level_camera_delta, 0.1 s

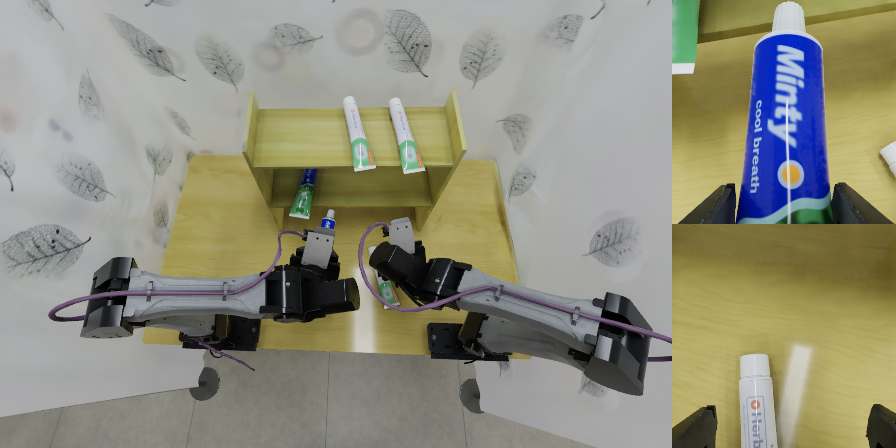R 123 756 262, -12 75 65, 98 -1 20, 58. L -48 696 241, 14 59 80, 98 3 -20, 36. Camera 896, -2 92 40, 100 2 0

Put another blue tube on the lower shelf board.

R507537465505504504501 L501492503502498497464
